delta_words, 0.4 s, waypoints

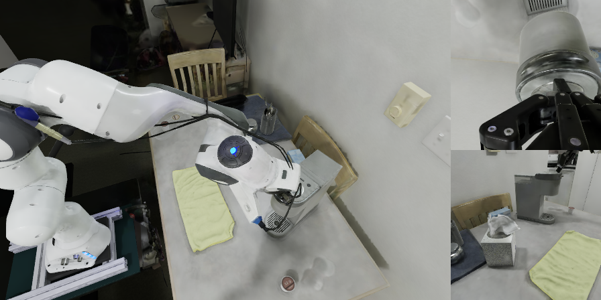R 186 632 372, 50 84 23, -41 -1 91, 0. Camera 954, 0 76 65, 100 0 0

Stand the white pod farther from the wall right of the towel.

R left 31 up 14 near 30 tipnear 2 cw 6 tipleft 4 open 40
